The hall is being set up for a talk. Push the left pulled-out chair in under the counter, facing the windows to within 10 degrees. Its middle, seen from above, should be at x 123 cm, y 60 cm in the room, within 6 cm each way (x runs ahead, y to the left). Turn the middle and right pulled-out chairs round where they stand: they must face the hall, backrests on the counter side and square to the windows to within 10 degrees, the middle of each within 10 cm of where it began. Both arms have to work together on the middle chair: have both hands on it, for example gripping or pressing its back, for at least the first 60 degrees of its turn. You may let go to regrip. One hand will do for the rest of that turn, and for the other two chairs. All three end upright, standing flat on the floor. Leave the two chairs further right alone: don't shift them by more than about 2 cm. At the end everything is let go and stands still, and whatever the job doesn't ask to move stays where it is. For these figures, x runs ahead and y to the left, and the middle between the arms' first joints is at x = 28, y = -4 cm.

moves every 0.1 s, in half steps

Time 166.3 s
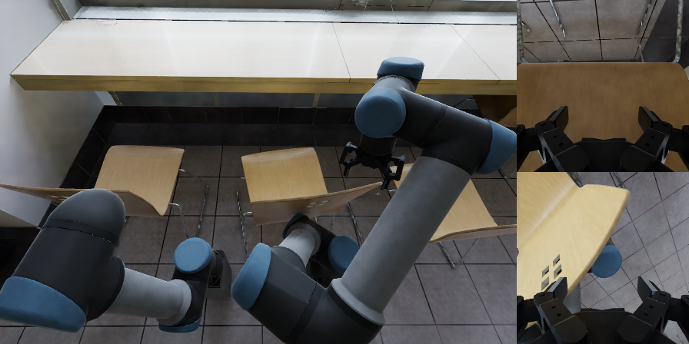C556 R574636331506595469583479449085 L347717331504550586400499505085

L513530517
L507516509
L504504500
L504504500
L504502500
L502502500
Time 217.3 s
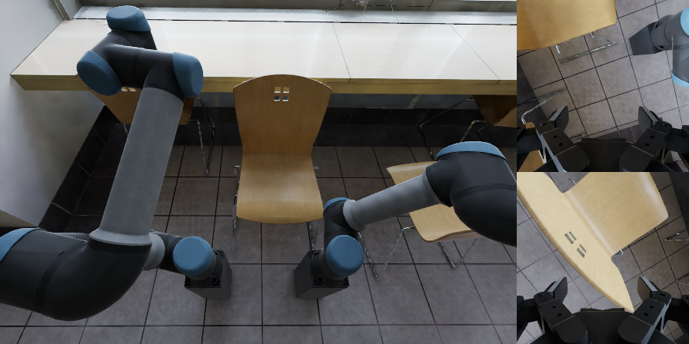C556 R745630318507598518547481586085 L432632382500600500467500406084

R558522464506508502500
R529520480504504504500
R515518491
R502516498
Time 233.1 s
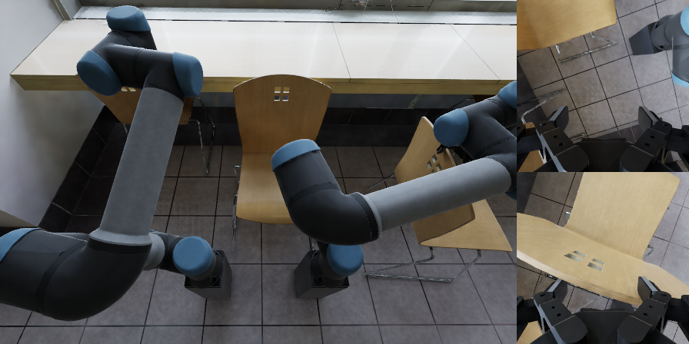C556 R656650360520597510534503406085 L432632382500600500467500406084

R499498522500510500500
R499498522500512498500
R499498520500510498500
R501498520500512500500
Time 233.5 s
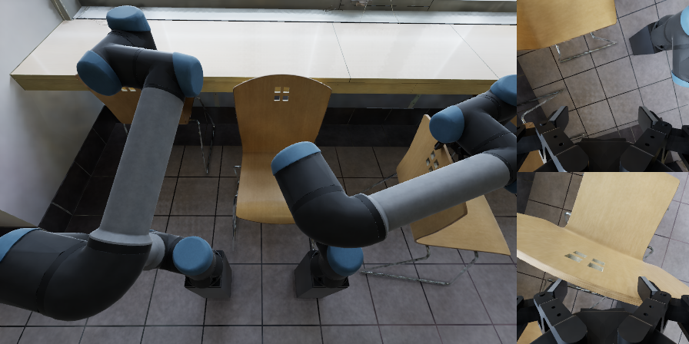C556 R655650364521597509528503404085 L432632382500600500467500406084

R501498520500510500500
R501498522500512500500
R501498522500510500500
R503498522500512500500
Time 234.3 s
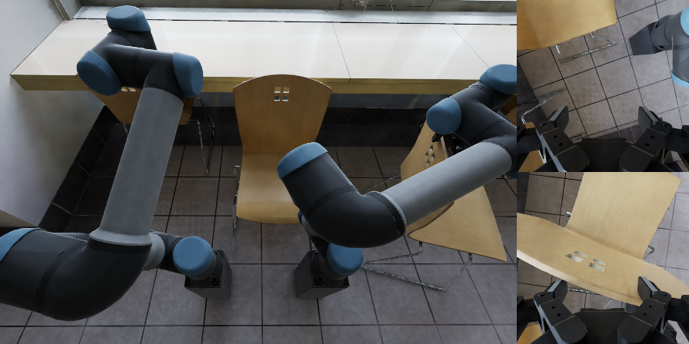C556 R655650372522597506514503401085 L432632382500600500467500406084

R505498522500510500500
R505498522500510500500
R500500500500500500500
R500500500
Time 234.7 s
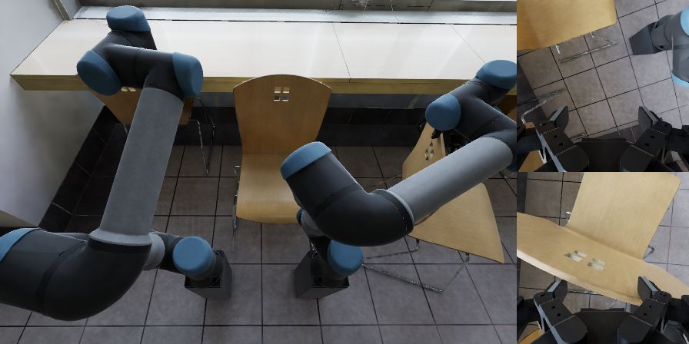C556 R655650374522597506511503401085 L432632382500600500467500406084

R497498488
hold
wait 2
R500500498500494500500
R500500500500488500500
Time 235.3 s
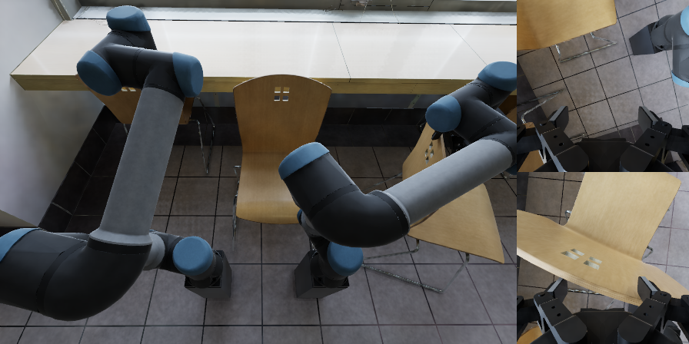C556 R655649373522597506513503401085 L432632382500600500467500406084

R500506500494480502500
R498512500488476501500
R500514500490484501500
R500512500496496502500
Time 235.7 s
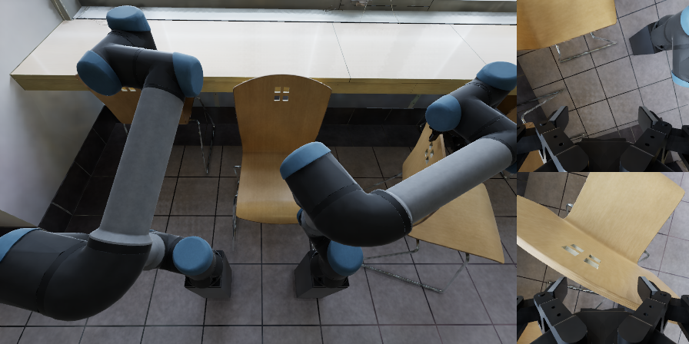C556 R655651373521598504524499403085 L432632382500600500467500406084

R500510500500508502500
R500508500502510502500
R500506500502512500500
R500506500502510500500
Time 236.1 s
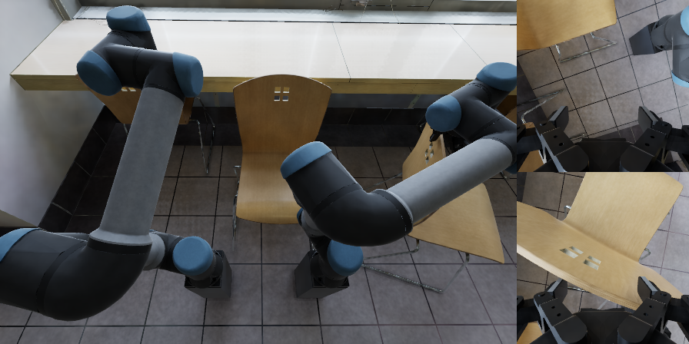C556 R655651373521598504518500402085 L432632382500600500467500406084

R500506504500508500500
R499506510500506502500
R499504512500506502500
R501502512500506502500
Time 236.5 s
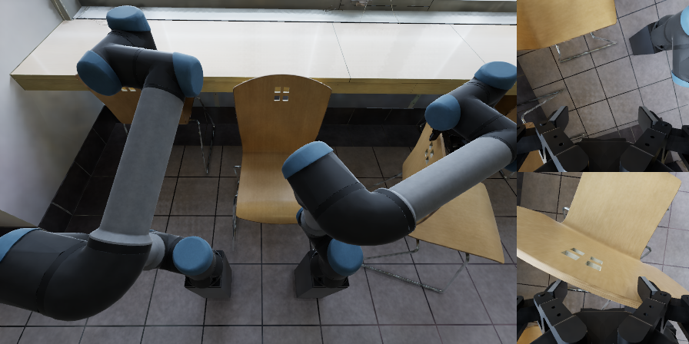C556 R655652374521598503513500401085 L432632382500600500467500406084

R501502512500506500500
R501500514
R501500516500506500500
R501500518500506500500
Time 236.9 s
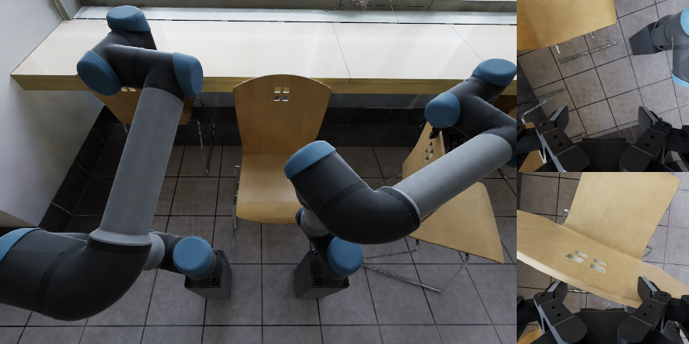C556 R656651376521598502510500400085 L432632382500600500467500406084

R503500520500508500500
R503498520500508500500
R503500522500508502500
R503500522500510502500
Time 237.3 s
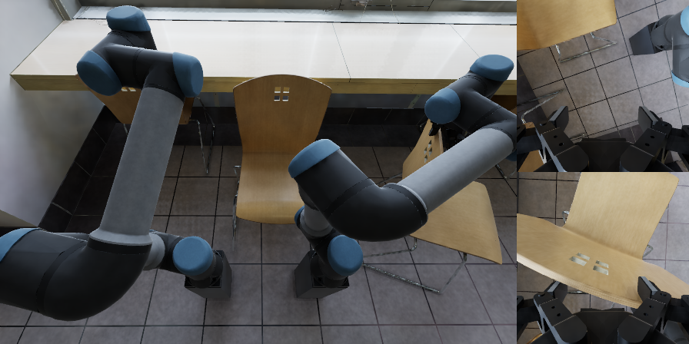C556 R656651380521598501504500400085 L432632382500600500467500406084

R505500522500510500500
R507500520500510500500
R507500520500510500500
R507500520500510500500
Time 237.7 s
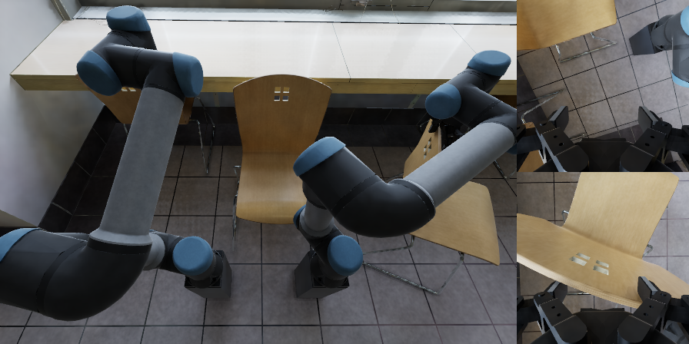C556 R657651384521598499499500400085 L432632382500600500467500406084

R507500520500510500500
R509498519500510500500
R509500519500510500500
R509498519500510498500
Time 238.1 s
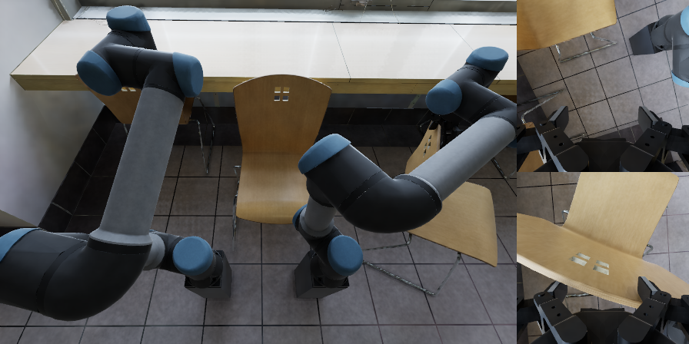C556 R658651387521598498493500400085 L432632382500600500467500406084

R509498519500510498500
R511498519500510500500
R511498519502510500500
R511498519502510500500
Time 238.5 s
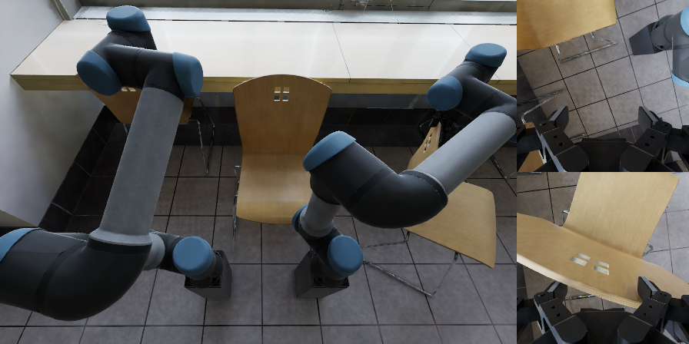C556 R659651390520598497488500401085 L432632382500600500467500406084

R511498521500510498500
R511498521500510498500
R511498521500510498500
R500500500500500500500
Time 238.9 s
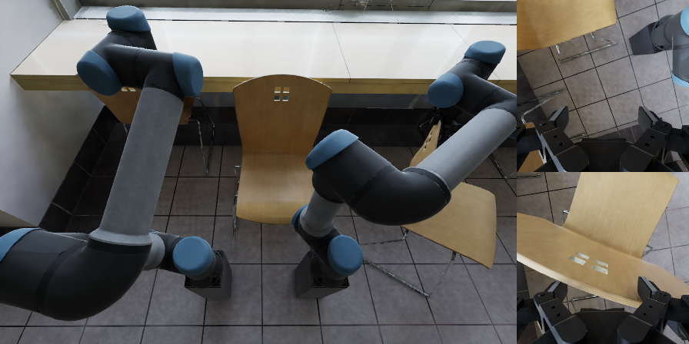C556 R660651393521598496484500401085 L432632382500600500467500406084

R500500500
R489500477
R495500490
R497502492
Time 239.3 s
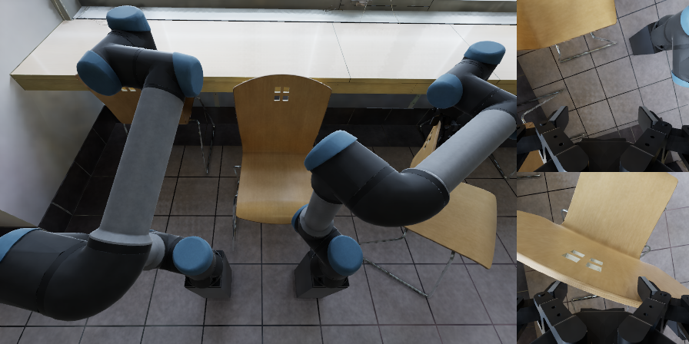C556 R659651391521598497485500401085 L432632382500600500467500406084

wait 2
R502500502
R504500506500504500500
R505500510500506500500
R507500511500508500500
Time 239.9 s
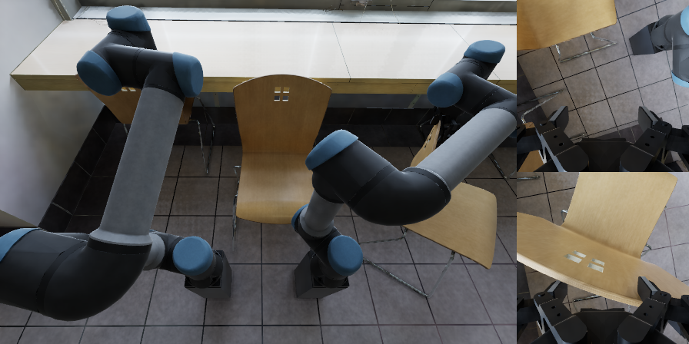C556 R660651392521598496482500402085 L432632382500600500467500406084

R509498513500508500500
R511498515500508500500
R511498515500508500500
R509498513500508500500
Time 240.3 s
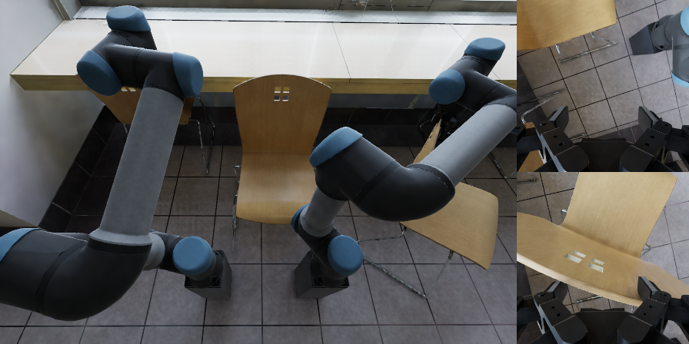C556 R661651395520598495478500402085 L432632382500600500467500406084

R509498513500508500500
R511498515500508500500
R511498515500508500500
R511498515500510498500
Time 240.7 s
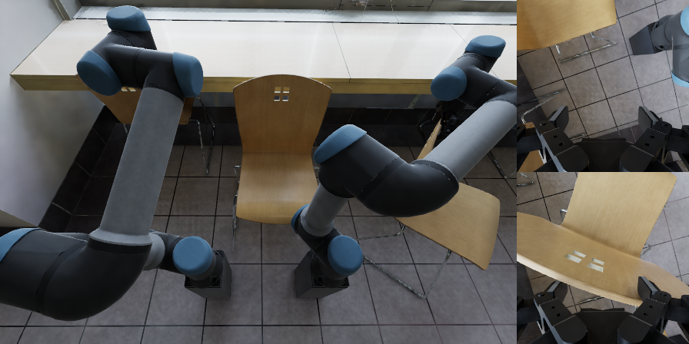C556 R663651397520598494474499404085 L432632382500600500467500406084

R511498513500510498500
R511498513500510500500
R513498513500508500500
R511496515500508500500
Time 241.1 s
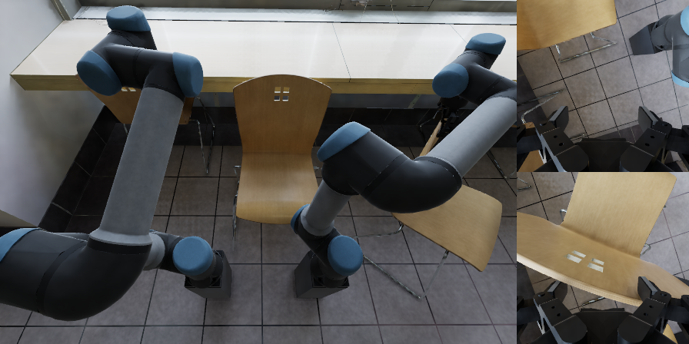C556 R664651399519598493469499405085 L432632382500600500467500406084

R511498515500508498500
R511498515500510500500
R513496515500510498500
R513496515500510500500
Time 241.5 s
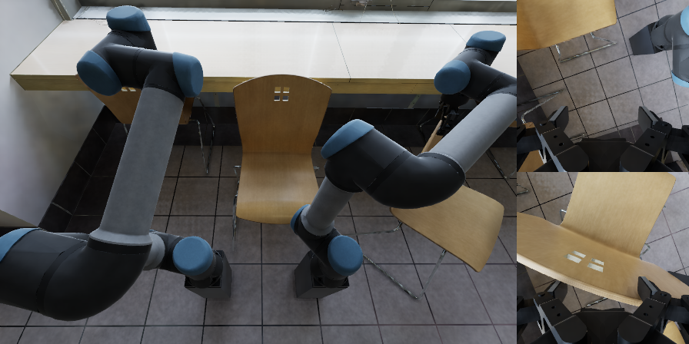C556 R666651401519598491464499407085 L432632382500600500467500406084

R513498515502508498500
R513498515502508500500
R513496515502508498500
R513496515500508500500
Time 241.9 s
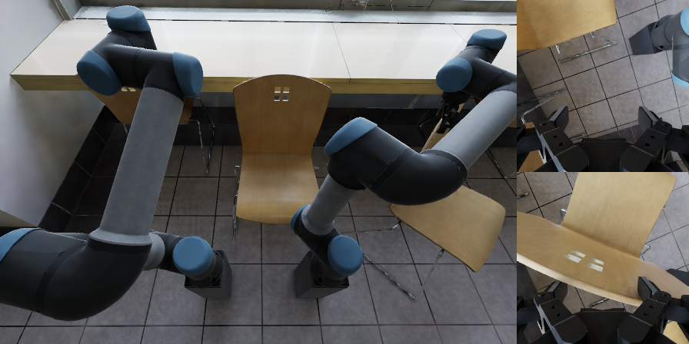C556 R667650403518598491461499408085 L432632382500600500467500406084

R500500500500500500500
R500500500
R491500489
hold
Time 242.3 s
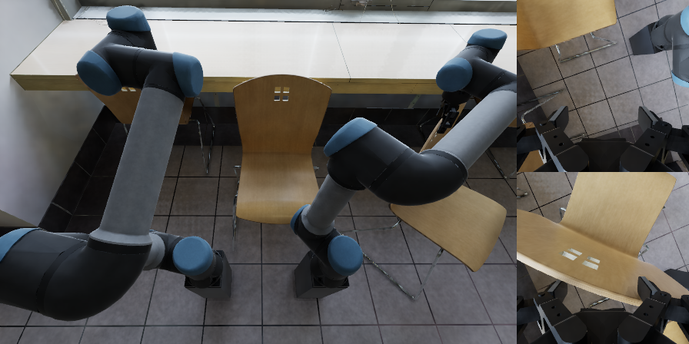C556 R667650403518598491461499408085 L432632382500600500467500406084

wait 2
R502498504500502500500
R503498508500504500500
R507498512500506500500
R507500512500506500500
R509498515500508500500
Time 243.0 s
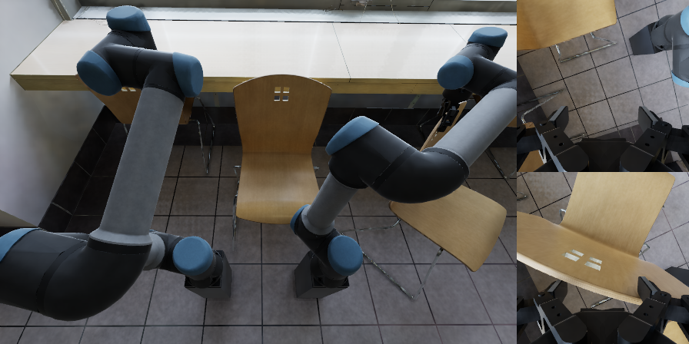C556 R668650405518598491458499409085 L432632382500600500467500406084

R509498515500508500500
R511498515500508500500
R511498515500508500500
R511498515500508500500
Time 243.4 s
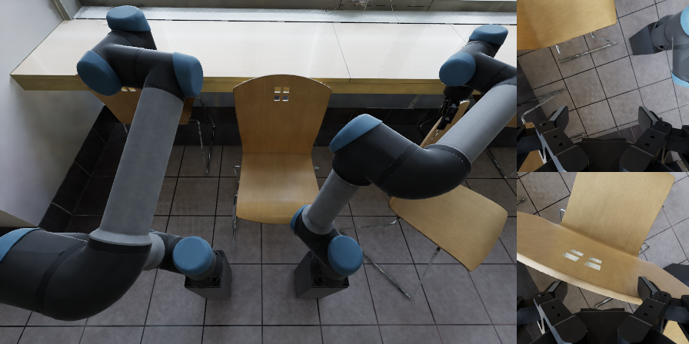C556 R670650407517598490454499411085 L432632382500600500467500406084

R511498513500510500500
R511498513500508498500
R513498513500510498500
R513498515500508498500
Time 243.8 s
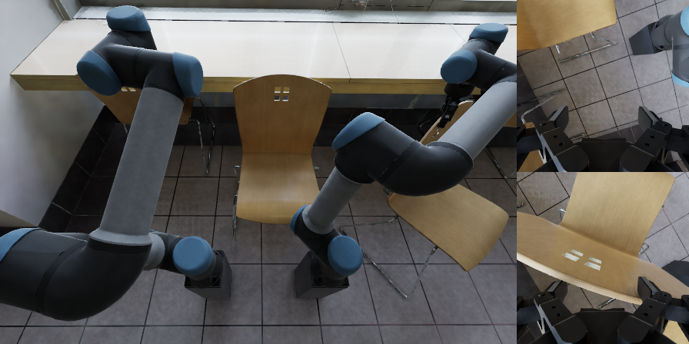C556 R672650409517598489449499414085 L432632382500600500467500406084

R513498513500510500500
R513498513500508500500
R513498513500508500500
R513498513500508498500
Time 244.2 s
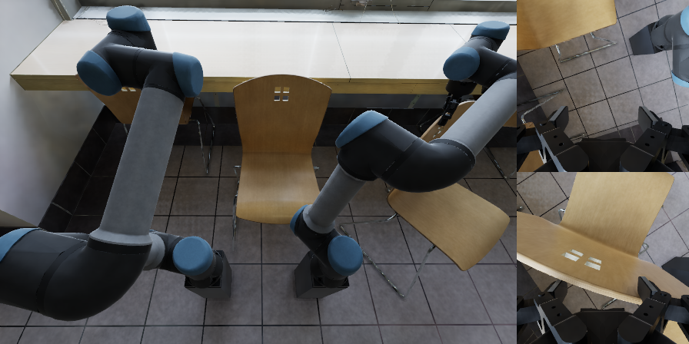C556 R674650411516598488445498416085 L432632382500600500467500406084

R513498513500508498500
R513498513500510500500
R513498513502510500500
R513498513502510500500
